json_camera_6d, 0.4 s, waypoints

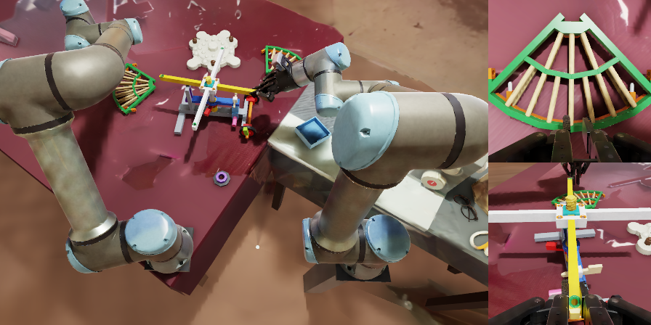R 39 -241 1025, -73 15 67, 24 -86 45, 13. L -521 -338 1195, 2 46 89, 15 88 -45, 16. Camera 975, -1 -47 -88
{"right": {"position": [0.039, -0.241, 1.025], "rotation": [-0.641, -0.494, -0.587, 0.244, -0.857, 0.455], "gripper": 0.013}, "left": {"position": [-0.521, -0.338, 1.195], "rotation": [0.989, -0.137, 0.053, 0.146, 0.879, -0.454], "gripper": 0.016}}

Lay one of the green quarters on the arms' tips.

{"right": {"position": [0.039, -0.241, 1.025], "rotation": [-0.642, -0.494, -0.587, 0.242, -0.857, 0.456], "gripper": 0.000}, "left": {"position": [-0.519, -0.317, 1.247], "rotation": [0.989, -0.139, 0.056, 0.149, 0.878, -0.454], "gripper": 0.017}}
